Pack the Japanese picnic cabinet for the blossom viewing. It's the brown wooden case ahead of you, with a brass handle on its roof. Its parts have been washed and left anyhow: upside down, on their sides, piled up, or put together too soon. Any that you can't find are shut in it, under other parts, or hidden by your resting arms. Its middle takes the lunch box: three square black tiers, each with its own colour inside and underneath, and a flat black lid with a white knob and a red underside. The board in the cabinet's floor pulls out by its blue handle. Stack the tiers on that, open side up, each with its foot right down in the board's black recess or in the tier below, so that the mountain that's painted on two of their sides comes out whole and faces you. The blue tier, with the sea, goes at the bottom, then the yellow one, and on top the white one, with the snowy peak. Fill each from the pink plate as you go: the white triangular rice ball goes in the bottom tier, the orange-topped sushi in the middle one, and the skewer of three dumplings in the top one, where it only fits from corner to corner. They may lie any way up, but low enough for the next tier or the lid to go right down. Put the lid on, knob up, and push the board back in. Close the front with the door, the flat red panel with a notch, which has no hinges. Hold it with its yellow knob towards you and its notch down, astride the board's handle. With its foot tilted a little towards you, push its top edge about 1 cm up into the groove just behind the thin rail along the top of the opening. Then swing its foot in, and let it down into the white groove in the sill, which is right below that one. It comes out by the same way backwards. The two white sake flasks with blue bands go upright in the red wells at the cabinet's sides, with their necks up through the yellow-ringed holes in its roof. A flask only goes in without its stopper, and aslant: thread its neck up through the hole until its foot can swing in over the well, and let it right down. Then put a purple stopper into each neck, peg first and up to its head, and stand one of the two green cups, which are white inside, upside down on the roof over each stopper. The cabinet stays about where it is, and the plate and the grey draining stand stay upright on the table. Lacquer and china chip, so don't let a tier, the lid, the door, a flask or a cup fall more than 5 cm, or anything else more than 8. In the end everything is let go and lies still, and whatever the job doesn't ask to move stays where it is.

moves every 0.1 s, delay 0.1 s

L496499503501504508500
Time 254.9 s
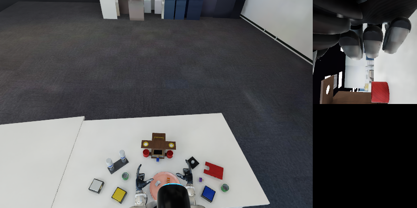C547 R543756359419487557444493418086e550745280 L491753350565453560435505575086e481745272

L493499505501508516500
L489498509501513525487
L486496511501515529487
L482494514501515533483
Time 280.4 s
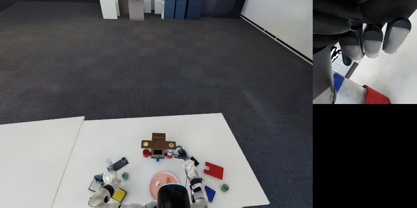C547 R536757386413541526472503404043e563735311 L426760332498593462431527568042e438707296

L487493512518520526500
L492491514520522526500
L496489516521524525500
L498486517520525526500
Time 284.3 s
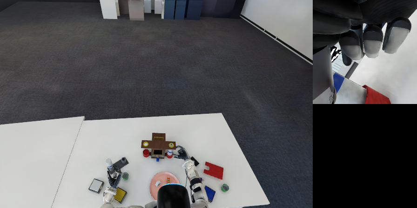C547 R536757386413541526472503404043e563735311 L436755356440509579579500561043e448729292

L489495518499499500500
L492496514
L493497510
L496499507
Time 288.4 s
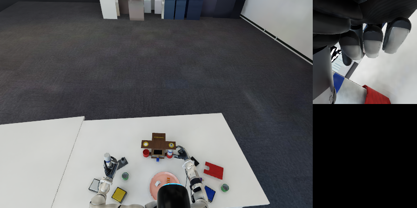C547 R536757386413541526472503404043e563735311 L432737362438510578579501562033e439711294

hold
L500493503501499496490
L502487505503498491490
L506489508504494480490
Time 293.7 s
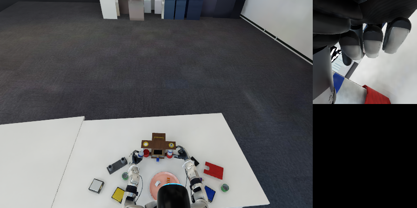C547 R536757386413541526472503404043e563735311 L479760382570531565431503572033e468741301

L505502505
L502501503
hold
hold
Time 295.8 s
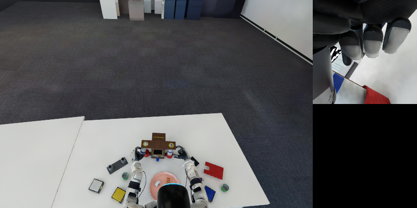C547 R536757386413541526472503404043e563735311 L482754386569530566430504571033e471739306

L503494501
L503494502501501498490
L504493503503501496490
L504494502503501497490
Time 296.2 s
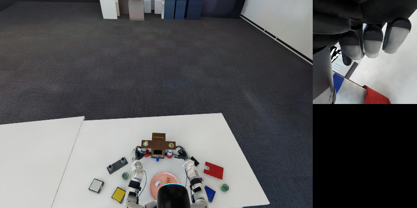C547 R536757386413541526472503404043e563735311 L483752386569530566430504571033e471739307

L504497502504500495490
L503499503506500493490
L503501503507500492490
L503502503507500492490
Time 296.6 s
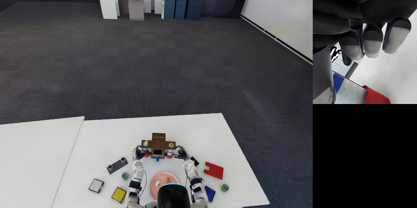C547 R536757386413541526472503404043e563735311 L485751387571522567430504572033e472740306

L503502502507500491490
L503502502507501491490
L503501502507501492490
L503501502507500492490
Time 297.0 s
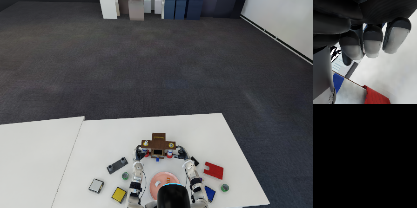C547 R536757386413541526472503404043e563735311 L485752388572510569431504572033e474741305

L503502502506500492490
L502503502506500492490
L502503502506500493490
L503501502507501493490
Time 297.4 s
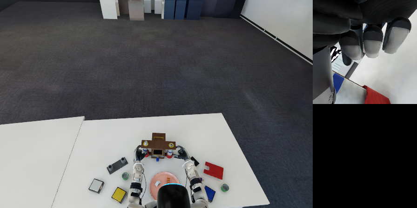C547 R536757386413541526472503404043e563735311 L486754389572500569431505572033e475741305

L503498502505501495490
L502498501503501497490
L502497500
L502498500
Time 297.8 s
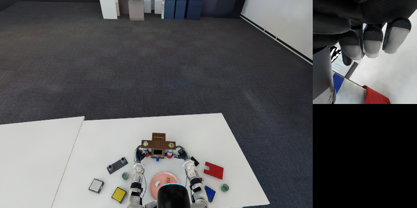C547 R536757386413541526472503404043e563735311 L487754390572494569431504573033e476741306

L502497500
L502497500
L502498500
L501499500
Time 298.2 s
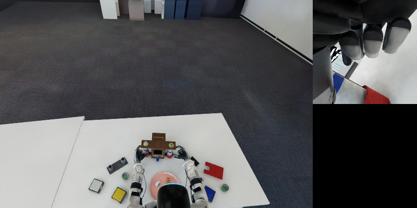C547 R536757386413541526472503404043e563735311 L487754390572493569432504573033e476741306

hold
hold
hold
hold
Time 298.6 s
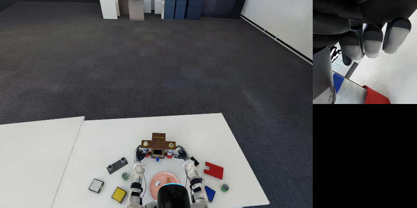C547 R536757386413541526472503404043e563735311 L487754390573492568432504573033e476741306

hold
L499500501500501501490
L499501501
L499503501
L499506500
L499508500
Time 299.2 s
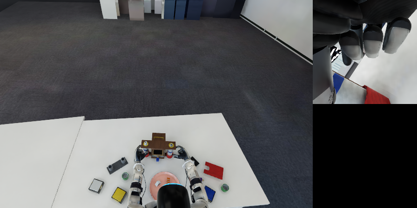C547 R536757386413541526472503404043e563735311 L487754390573492568432504574033e476740306

L500507500
L500507500
L499508500
L499508500
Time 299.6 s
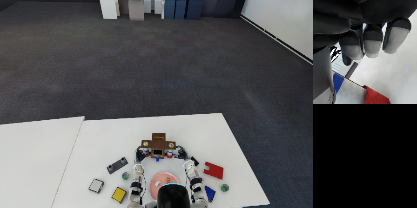C547 R536757386413541526472503404043e563735311 L487757390573492567433504574033e476740307

L499505500
L499504499
L499504499
L499504499
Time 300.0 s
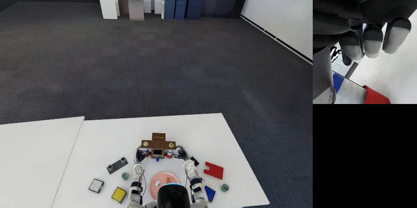C547 R536757386413541526472503404043e563735311 L487757390574491567433503574033e476740308

L499504499
L499504499
L499504499
L499504499
L499503499
L500500500500500500490
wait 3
L500500500500500500517
L500500500500500500517
L500500500500500500512
hold
hold
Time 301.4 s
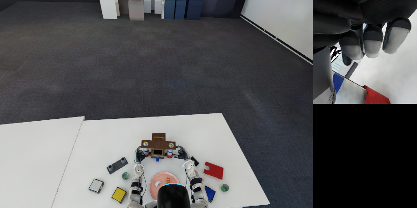C547 R536757386413541526472503404044e563735311 L487758390573492568432504574041e476740308

hold
hold
L495499497
L490500495
L482501492
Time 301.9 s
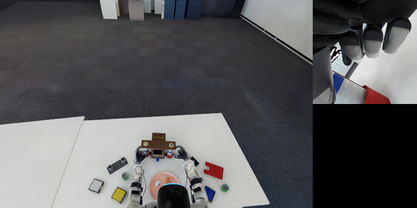C547 R536757386413541526472503404044e563735311 L486758389574492567433503574042e476740307

L477500490
L476500485500499501500
L478499481499498503500
L479497471497495507496
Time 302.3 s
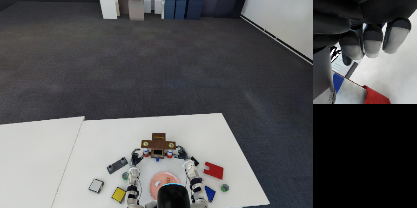C547 R536757386413541526472503404044e563735311 L479760384573494568432503574042e472742301

L479494462496492511500
L478488459497490513500
L478485460497489513500
L476485462497490512493
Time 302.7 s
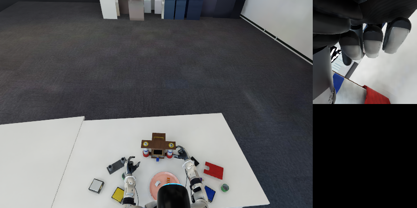C547 R536757386413541526472503404044e563735311 L471759370567506574426499567042e468744286

L473487462497490511493
L468489460496491511500
L465491457495492511500
L461495454492494511500
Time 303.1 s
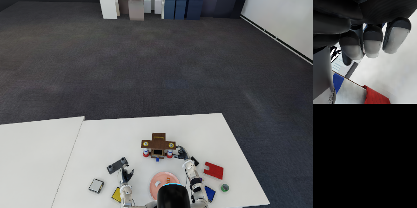C547 R536757386413541526472503404044e563735311 L463756355557519580419493559035e466741271

L459499452490497511500
L458503451488500511500
L458504452488502511500
L457506451487503510500
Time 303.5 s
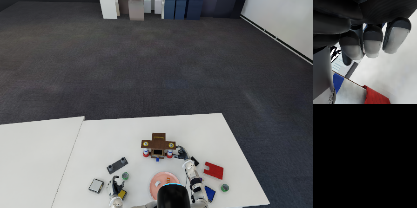C547 R536757386413541526472503404044e563735311 L450757337552537577420491559035e462733257

L455508450486502510500
L455507448486501509500
L456506447486501509500
L459506446486500509500
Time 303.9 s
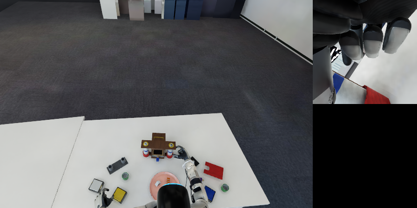C547 R536757386413541526472503404044e563735311 L437761319551555566423494564035e460722248

L462505447486499509500
L469505453487499508500
L475504460489499508500
L482506470491498506500
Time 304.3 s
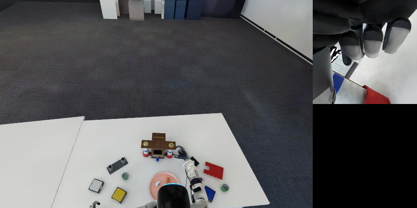C547 R536757386413541526472503404044e563735311 L428764303548567557424498565035e459715245

L487508476492498505500
L491507484494497504500
L495507490496498503500
L494503492497497503500
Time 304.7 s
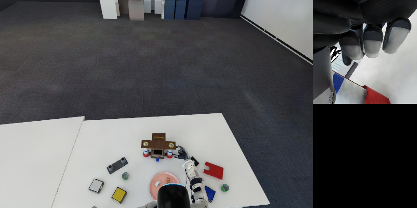C547 R536757386413541526472503404044e563735311 L427767298546572552425500566035e459714244

L493501492497498503500
L492499491497497502500
L492499492498498502500
L492498492498497502500
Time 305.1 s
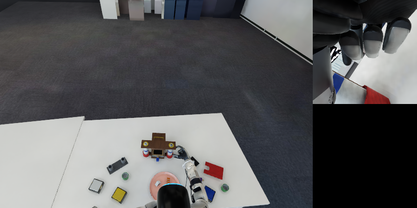C547 R536757386413541526472503404044e563735311 L427768299545573552425500566035e460714244

L492499492498498502500
L493498494498498502500
L495499496
L497499497
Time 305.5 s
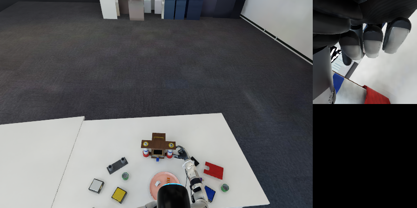C547 R536757386413541526472503404044e563735311 L426767297544574551424500565035e460714244

hold
hold
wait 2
L504506505
L509512510
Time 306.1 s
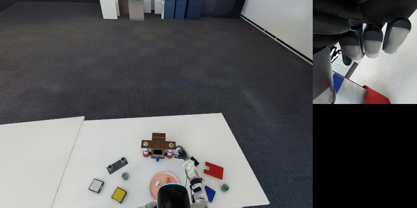C547 R536757386413541526472503404044e563735311 L425767297543575551423500564035e460714244

L511516512
L512516510
L509512507
L508510506
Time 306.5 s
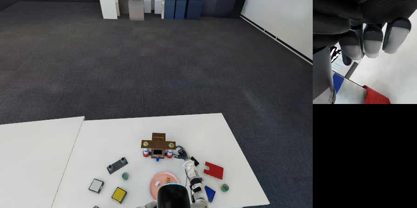C547 R536757386413541526472503404044e563735311 L428772300542575551423500564035e460717245

L506506504
L505504503
L504503502500500499467
L504503502500500499467
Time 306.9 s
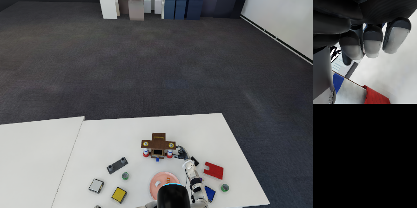C547 R536757386413541526472503404044e563735311 L429773301543575551423500564029e460718246

L501500501501500500481
L501500501501500500481
L502500501501500500481
L502499501
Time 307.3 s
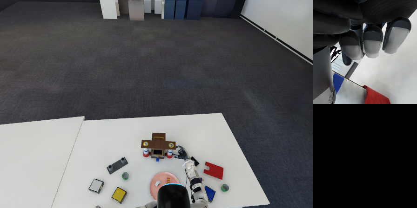C547 R536757386413541526472503404044e563735311 L429773301543574551423500564023e460718245

L502497501
L502498501
L502499501
hold
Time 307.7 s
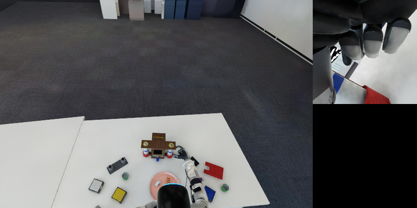C547 R536757386413541526472503404044e563735311 L429772301542575551423499564023e461718245

hold
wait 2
R507496498501499500500 L501496501
R513492497503498500500 L501491500
R514477496509495499500 L500483501
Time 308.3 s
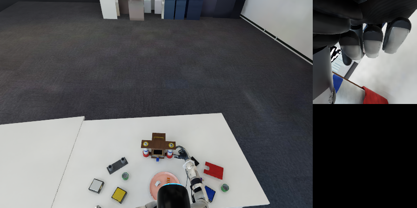C547 R538757386413542526473503404044e564734311 L430772301543575551424500564023e461717245

R512465496514492498500 L500476502
R505454493518488495500 L503475512502501496490
R498449491521485494500 L507477521504501492490
R488448488522482492495 L516482534506502484490
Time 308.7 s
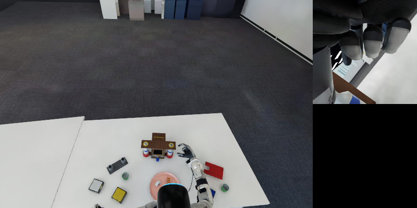C547 R542745385412542523484520403044e569732309 L430765302545573551424501565023e460714244

R483451486522480490495 L523486543508503478490
R471453483522477487500 L530487548508505474490
R462456480523475484500 L535488547506506471490
R457457477524474484500 L540486544505508470490
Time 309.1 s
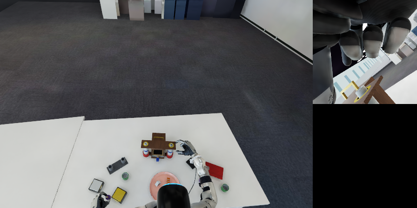C547 R535728380413547513511545411043e573728311 L438759318564554555429513569023e455718249

R459457476524475486500 L542483542504509469490
R465458473524478490500 L543480536503510468490
R471460472524480493500 L544478533502511466490
R474475478519486496500 L544477528502511465490
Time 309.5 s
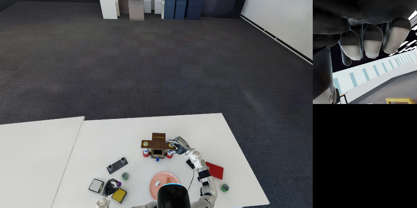C547 R521712371418557503542564436043e572724316 L452753334584522550446531578023e451724259

R475489485513491498500 L543476526501510464490
R480499493507496500500 L541476522500509464490
R485502497504498500500 L540476519499509463490
R493501500 L538476518499509463490
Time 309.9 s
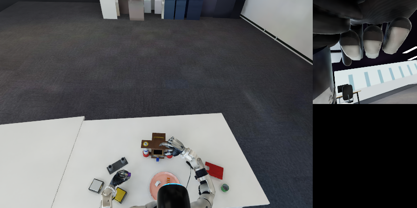C547 R513709366419559502551571451043e570723318 L466745344590483540471546584023e451731269

R497499501 L536476518500509463490
R500497501 L535475519501509464490
R500496501 L535474519502509464490
R500496501 L536472521503510464490
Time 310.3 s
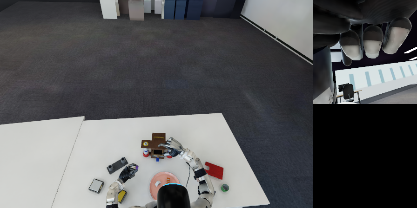C547 R511710365419559502551571452043e570724318 L478737351577445532501551586023e456737279

R500497502 L536470522504511464490
R500497501 L538467522504513465490
R501498501 L540466522505514466490
L540467519505514470490
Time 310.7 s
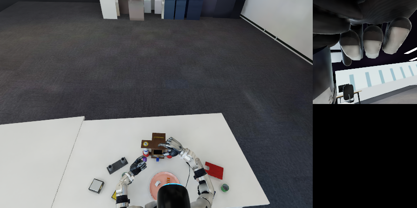C547 R511709365419559502551572453043e570724318 L490727359549415521530539587023e465742290

L538469516504513474490
L531474511504510481490
L526478507504509486490
L516485503503506493490
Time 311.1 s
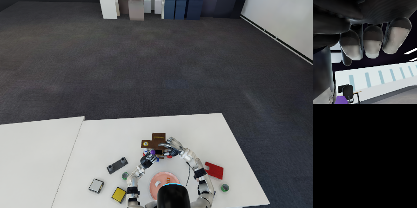C547 R511709366419559503551572453043e570724319 L501719366524404514549525583023e475743300

L511488500503504496490
L508490498503503498490
L508490498504503499490
L508490498504503499490
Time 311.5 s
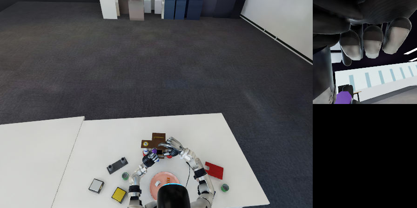C547 R511709366419559503551572453043e570724319 L502718366520403514552523583023e476743302

L508490498504503499490
L506492498503503499490
L504494499
L502496499
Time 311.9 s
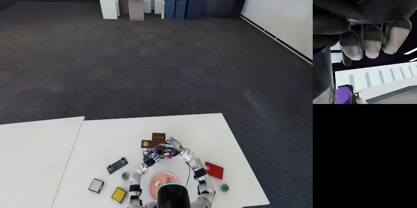C547 R511709366419559503551572453043e570724319 L504716366520403511553520582023e477742302

hold
hold
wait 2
R492505500502499501500
R485509501503498501500
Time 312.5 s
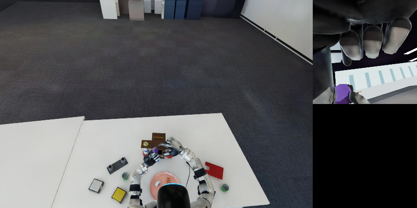C547 R511709366419558503550573453043e569724319 L504715366519402510554519582023e477742303

R482513500503497501500
R483512500503497500500
R486510499503498500500
R489508499502498500500
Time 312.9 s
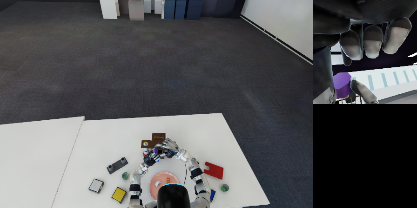C547 R506712366417556503550575457043e566725320 L504715366519402510554519582023e477742303

R493505499
R495503499
R497501499501499499460
R497500499501499499460
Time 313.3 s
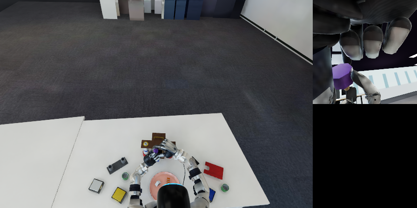C547 R504714366417556503550576458033e564726320 L504715366519402510554519582023e477742303

R498500499501499499480
R498500499500499500480
R498500499500499500480
hold
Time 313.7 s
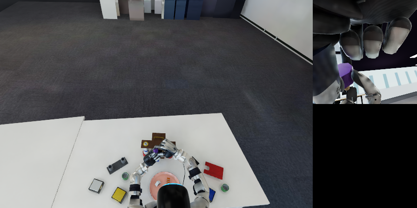C547 R504714366417556503550576459024e564725320 L504715366519402510554519582023e477742303

hold
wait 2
L501500500500500500517
L501500500500500500517
L502506499500500500512
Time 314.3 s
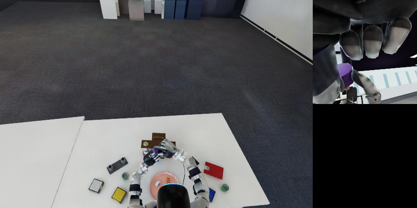C547 R503714366417556502551576459024e564725320 L504715366519402510554519582027e477742303

L503512499
R501499501 L504522499
R501500501 L505530499
R501499501 L502530497
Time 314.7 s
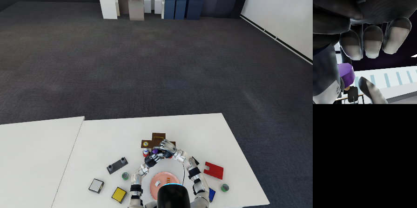C547 R503714365418557502551576459024e564725320 L505719365519402509555518581033e477742302

L499527495
R511505513495505494490 L490518488499500501500
R522511525490509488490 L483511482498501502500
R534516534484513483490 L477500472499504501500
